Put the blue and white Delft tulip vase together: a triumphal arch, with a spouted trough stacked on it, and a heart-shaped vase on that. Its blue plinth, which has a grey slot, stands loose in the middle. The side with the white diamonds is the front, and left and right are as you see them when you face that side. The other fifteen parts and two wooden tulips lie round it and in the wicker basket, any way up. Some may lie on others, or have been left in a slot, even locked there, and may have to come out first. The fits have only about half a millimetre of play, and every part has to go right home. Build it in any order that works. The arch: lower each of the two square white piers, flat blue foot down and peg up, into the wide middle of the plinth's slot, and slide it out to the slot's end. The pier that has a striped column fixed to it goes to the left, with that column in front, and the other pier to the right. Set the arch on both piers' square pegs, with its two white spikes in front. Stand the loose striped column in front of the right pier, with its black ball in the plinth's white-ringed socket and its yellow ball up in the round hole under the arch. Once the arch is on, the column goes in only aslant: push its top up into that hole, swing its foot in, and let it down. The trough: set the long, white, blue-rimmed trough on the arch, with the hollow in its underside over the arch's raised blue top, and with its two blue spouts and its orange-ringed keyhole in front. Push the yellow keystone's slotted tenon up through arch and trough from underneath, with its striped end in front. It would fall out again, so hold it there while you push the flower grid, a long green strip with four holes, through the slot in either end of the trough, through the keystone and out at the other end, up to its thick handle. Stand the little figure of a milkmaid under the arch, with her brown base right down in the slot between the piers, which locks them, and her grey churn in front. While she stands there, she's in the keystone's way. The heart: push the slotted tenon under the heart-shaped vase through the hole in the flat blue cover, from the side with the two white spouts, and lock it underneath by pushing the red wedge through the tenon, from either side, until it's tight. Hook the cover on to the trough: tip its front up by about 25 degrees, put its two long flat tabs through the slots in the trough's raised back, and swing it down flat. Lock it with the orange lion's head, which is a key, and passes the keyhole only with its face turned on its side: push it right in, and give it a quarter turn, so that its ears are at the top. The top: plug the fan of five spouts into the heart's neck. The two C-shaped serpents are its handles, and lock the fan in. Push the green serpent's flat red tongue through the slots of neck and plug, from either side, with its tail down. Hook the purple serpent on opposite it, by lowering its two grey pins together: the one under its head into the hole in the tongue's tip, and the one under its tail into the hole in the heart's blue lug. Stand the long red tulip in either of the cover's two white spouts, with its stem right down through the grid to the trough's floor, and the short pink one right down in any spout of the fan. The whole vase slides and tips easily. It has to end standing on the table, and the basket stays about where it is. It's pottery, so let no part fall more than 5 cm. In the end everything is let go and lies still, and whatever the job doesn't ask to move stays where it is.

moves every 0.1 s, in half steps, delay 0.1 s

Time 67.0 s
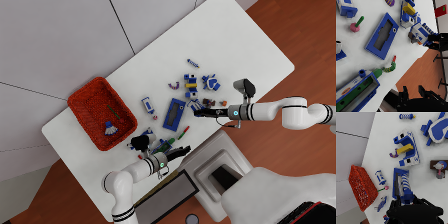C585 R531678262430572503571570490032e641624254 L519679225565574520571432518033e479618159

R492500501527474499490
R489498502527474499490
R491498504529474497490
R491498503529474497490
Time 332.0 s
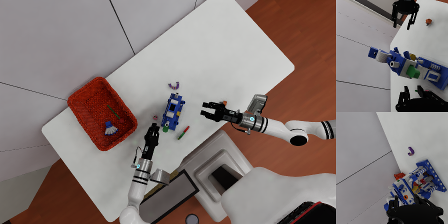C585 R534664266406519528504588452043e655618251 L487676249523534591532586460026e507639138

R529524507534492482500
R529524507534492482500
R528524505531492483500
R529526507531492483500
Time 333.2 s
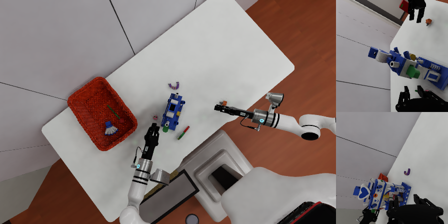C585 R552678269409532527539588526043e661611252 L487676249523534591532586460026e507639138

R527522509531488485500
R527522507531486485500
R530524505531486483500
R529524507533486484500
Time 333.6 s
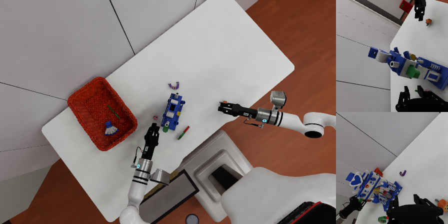C585 R557683270411537526545574550043e662609252 L487676249523534591532586460026e507639138

R529524507531486483500
R529522507531484485500
R529524507531484485500
R527524507531484483500
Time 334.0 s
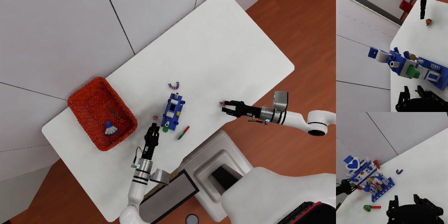C585 R563688271412541525545554571043e663608252 L487676249523534591532586460026e507639138

R527522507529484485500
R529524507529484485500
R529524507531482483500
R517514505518490491500e497496508
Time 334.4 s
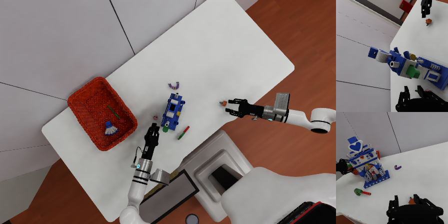C585 R569693272414545524540530586043e664607252 L487676249523534591532586460026e507639138

R515512505514492492500
R515512507520490491500
R517514507520490491500
R508508501509494496500
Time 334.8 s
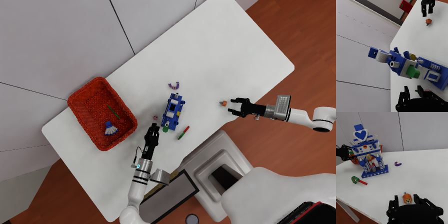C585 R573696273416548524535515592043e664607252 L487676249523534591532586460026e507639138

R504506501507496497500
R508508501511494496500
R510508502513494494500
R508508501513494494500
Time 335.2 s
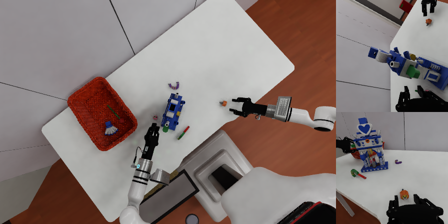C585 R575697274416549524531507595043e664607252 L487676249523534591532586460026e507639138

R508510501511494494500
R504508501505496497500
hold
hold
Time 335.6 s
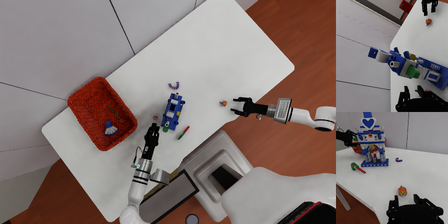C585 R577699274417550524528500596043e664608251 L487676249523534591532586460026e507639138

R496498499
hold
R484506501
R473510503
R475508506502500500500
R481510505
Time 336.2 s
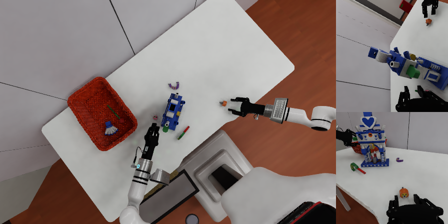C585 R573700275417550524528500596043e663609251 L487676249523534591532586460026e507639138

R483510503
R483508505
R487506506
R487506504
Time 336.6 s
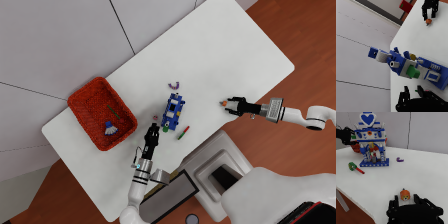C585 R571702275417550525528499596043e661611252 L487676249523534591532586460026e507639138

R485506503
R485506503
R491502503
hold
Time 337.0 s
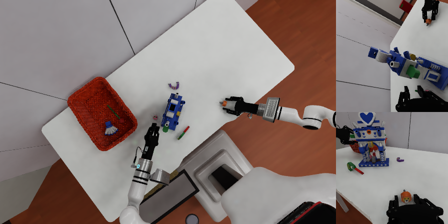C585 R569703276417550525528499596043e660613252 L487676249523534591532586460026e507639138

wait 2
R498500502500502500493
R498500502500500500493
R500500498498500500486
R500500498500500500486
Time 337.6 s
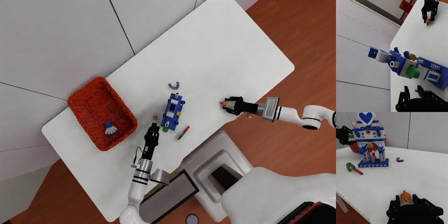C585 R568703276417550525528500596032e659613252 L487676249523534591532586460026e507639138

R502500500500500500486
R502502500500500500486
R502502500500500500486
R500502500500500500493
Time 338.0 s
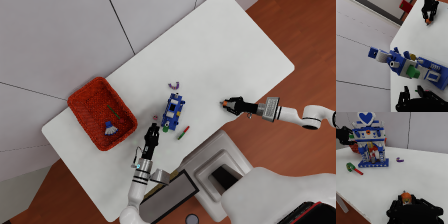C585 R569703276417550525529500596025e660613252 L487676249523534591532586460026e507639138

R500500498500500500493
R500484498500500498493
R500468498
R506450503
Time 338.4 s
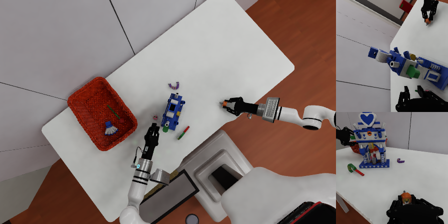C585 R568700276417550525528499596025e661611252 L487676249523534591532586460026e507639138

R508440501
R508464503
R508494501
R504504499
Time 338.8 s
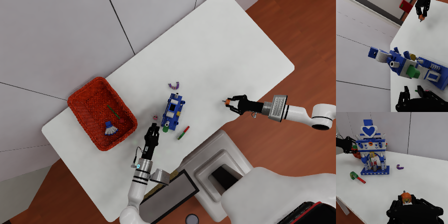C585 R568691276417550525528499596025e666605252 L487676249523534591532586460026e507639138

hold
hold
hold
R485492493486502510490 L510484490490496490535
R468482488471504517490 L522470480479490480535
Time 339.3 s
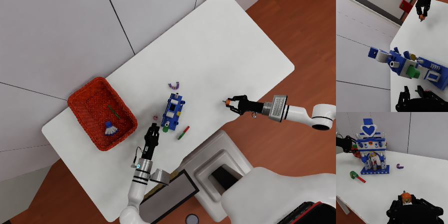C585 R568691275417550524529502596025e665605252 L487675249523535591535584459033e507638137

R455474490470502519490 L521466471477490484522
R457474490472502519490 L520470469476490486506
R458476486470502519490 L522474469474490485500
R454476484468502519490 L524478470474490485500
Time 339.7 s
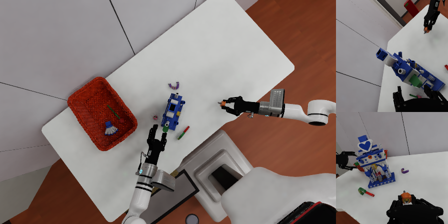C585 R560687273411543516531529591025e660605259 L493668244522546586552569449061e505636130

R454476486469502517490 L523484472476490486500
R454476484469500517490 L525488472476488486500
R454474484469500517490 L522492480476488486500
R454474484469500517490 L517492487476488488500
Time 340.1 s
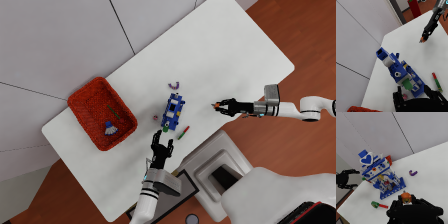C585 R552683270407535508528555579025e653606264 L498665238521559578567550445061e501634129

R457476482467498516490 L509494496476486488500
R457476482467496514490 L505494505478486488500
R455476482467496514490 L498496514478484488500
R455476482465496514490 L494496521478484488500
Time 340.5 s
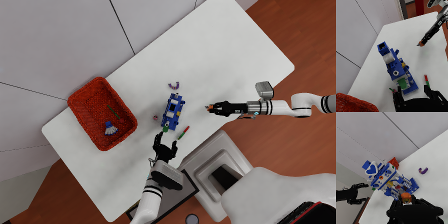C585 R543678267403526500520576562025e645608267 L500665237520570569579530447061e495632136

R455476480465496512490e449510515 L491498525475482489500
R455474482467494512490 L491498525477482490500
R454474484465494512490 L493498525477482490500
R455476482466494510490 L492500523477480490500
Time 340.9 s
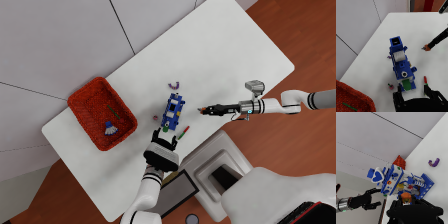C585 R533673263402515491511593536025e635611270 L498666241518580557590510458061e487627151

R455476478466492510490 L493496525477482490500
R457474480466490510490 L496498524477480490500
R459476480468490508490 L497496516489490496500e502488547
R460480483474492508490 L501496506e507500519
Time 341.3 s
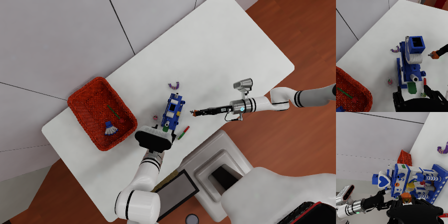C585 R526669261401507484505599513025e627614270 L496666245516586548595499469061e485623162

R468486486479494506490
R475492491489496504490
R478496498
R480496500
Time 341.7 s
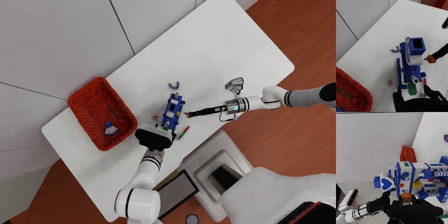C585 R520667259402502481501600501025e621617268 L496665245517587547595499469061e485624164

R484496501498500502490
R484498501
R484498501
R484496501498498502490
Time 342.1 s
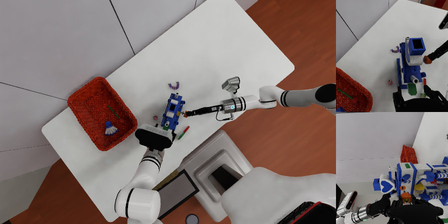C585 R517666260402501481501600500025e618617268 L496665245517587547595499469061e485624164

R490498500
R494498497
R499500496
hold
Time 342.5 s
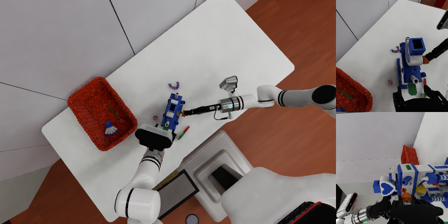C585 R515666260402500480500600499025e616618267 L496665245517587547595499469061e486624164

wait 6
L505514507
L508524514500500502500
L510524512
L506518509
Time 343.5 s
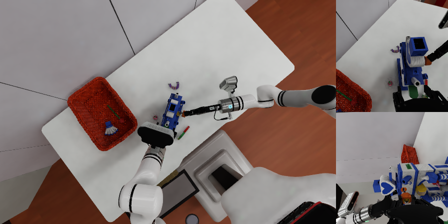C585 R515666260402500480500600499025e616618267 L497668247516587547595500469061e487625165

L505512505500498500500
L503512505
L503514507
L503514507
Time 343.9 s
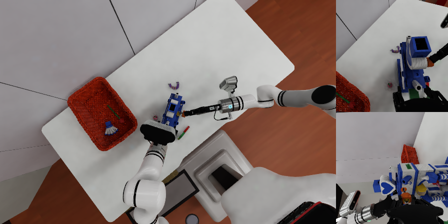C585 R515666260402500480500600499025e616618267 L498671249515587547595500469061e488626165

L503514505
L501512504
L502508500
hold
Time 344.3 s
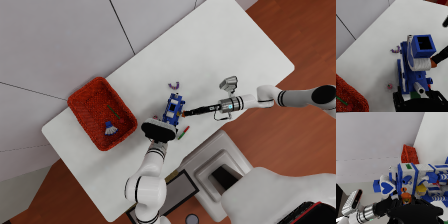C585 R515666260402500480500600499025e616618267 L498673250515587547595500469061e489626165

hold
hold
hold
L500500500500500500460
L500500500500500500460
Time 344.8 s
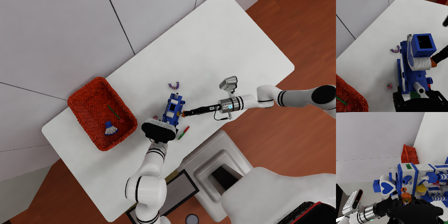C585 R515666260402500480500600499025e616618267 L498673250515587547595500469054e489627165

L500500500500500500460
L500500500500500500460
L500500500500500500460
L500500500500500500460
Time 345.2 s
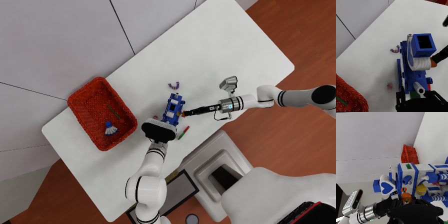C585 R515666260402500480500600499025e616618267 L498673250515587547595500469046e489627165

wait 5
R498500500499502504490
R494500501
R492500501
R491498504
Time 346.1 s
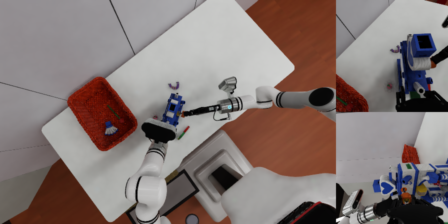C585 R514666260402499480499600499025e615619265 L498673250515587547595500469046e489627165

R489500506
R491500504
R496498501
hold
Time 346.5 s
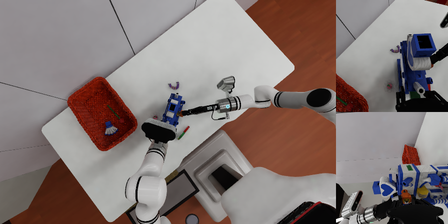C585 R513666260402498480499600499025e614620265 L498673250515587547595500469046e489627165

hold
R495500503
R489500506
R489498504
R489498504
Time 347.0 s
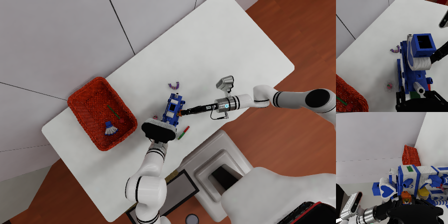C585 R512666261402498480499600499025e613620265 L498673250515587547595500469046e489627165

R489500506
R491500503
R496498501
hold
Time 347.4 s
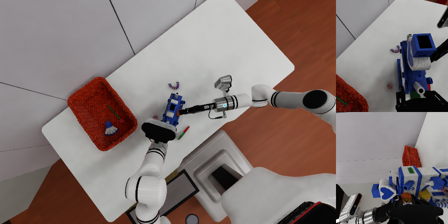C585 R510666261402498481499600499025e612620265 L498673250515587547595500469046e489627165

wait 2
R500500502515500497490
R500500500530500491490
R500500500533500488490
R502500502531500487490
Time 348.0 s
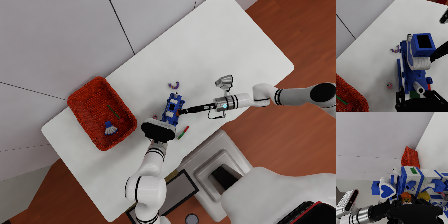C585 R510666261402505481502599514026e614615269 L498673250515587547595500469046e489626165

R502502502531500487490
R500502500531498487490
R500502500531498487490
R502502500533500488490
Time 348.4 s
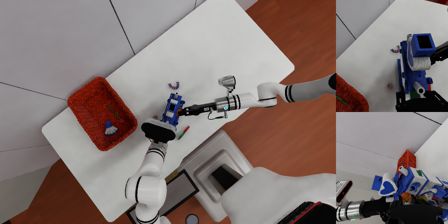C585 R510666261403518484510592537026e619607275 L498673250515587547595500469046e489626165

R502502500533500488490
R502502500529500487490e521480508
R502502500529500487490e524490502
R502502500531500487490
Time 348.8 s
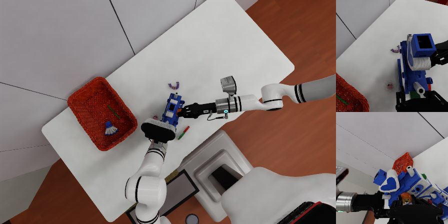C585 R510666261405530489518578560026e624603276 L498673250515587547595500470046e489626165

R504504501528502489490
R504504499526504489490
R504504499524504490490e479476515
R500502500529504487490
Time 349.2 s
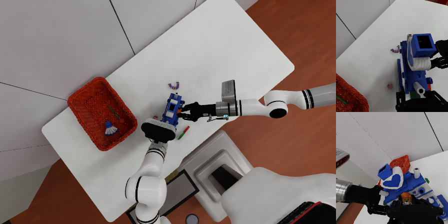C585 R510666261408539499523557579025e628604275 L498673250515587547595500469046e489626165

R500502502529504487490
R500500502531502487490
R500502502531500487490
R498500502530502489490
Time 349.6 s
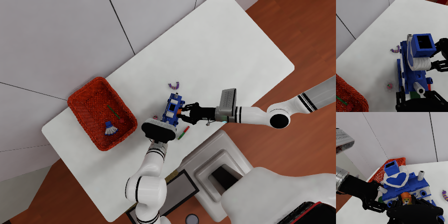C585 R510667262412546509528537588026e617596279 L498673250515587547595500469046e489627165

R500500502532502490490
R500502500530502489490
R498502502530502489490
R498502502532500490490
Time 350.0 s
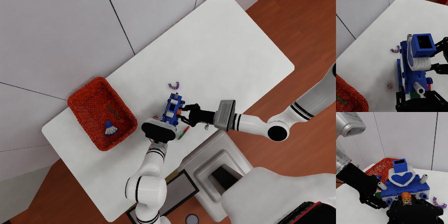C585 R510667262416549521530513594026e605593279 L498673250515587547595500469046e489627165

R500502500519500493490
hold
hold
hold
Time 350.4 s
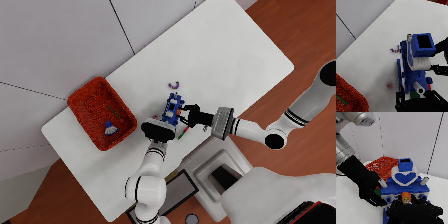C585 R510667262417550526531501595026e599593277 L498673250515587547595500470046e489627165

hold
R500502502
R498502502
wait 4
R500502502498500500519
R500502502498500500519
R500500502500502500513
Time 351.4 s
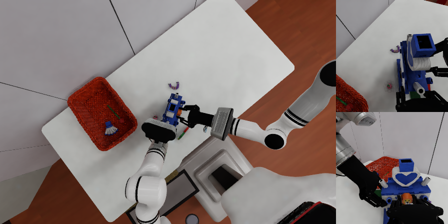C585 R510667261417550526530501595035e599593277 L499673250515587547595500469046e489627165

R499498506
hold
hold
hold
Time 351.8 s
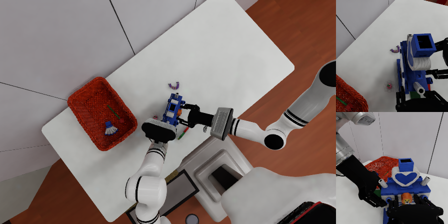C585 R510667262418550527531501595043e599593277 L499673250515587547595500469046e489627165

R511492498
R521484494
R527486497
R524488500
R520492500
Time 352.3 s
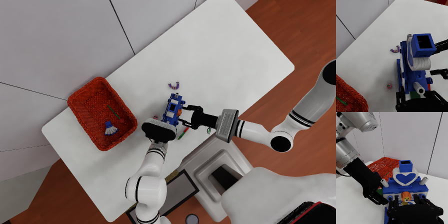C585 R514664260417550526531501595043e601593278 L499673250515587547595500469046e489627165

R518494499
R516494499
R514494501
R514494501
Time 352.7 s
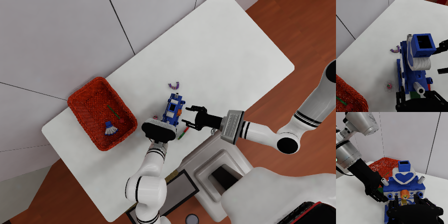C585 R516662259417550526531501595043e602592278 L499673250515587547595500469046e489627165

R516494501
R510498502
R506500503
R504502503
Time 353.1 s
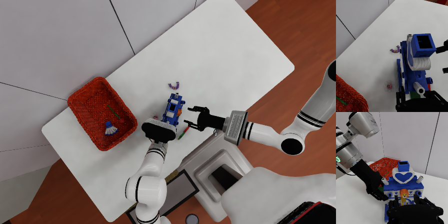C585 R518661259417550526531501595043e603592279 L499673250515587547595500469046e489627165

R504502503
R504502503
R504502503
R504502503
R504502503
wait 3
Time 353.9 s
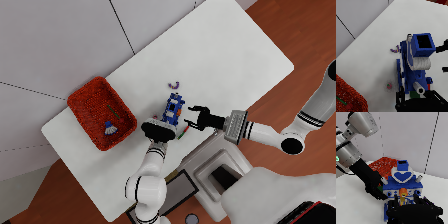C585 R518662259418550527531501595043e603592279 L499673250515587547595500469046e489627165

hold
L500500500500500500517
L500500500500500500517
L500500500500500500514
hold
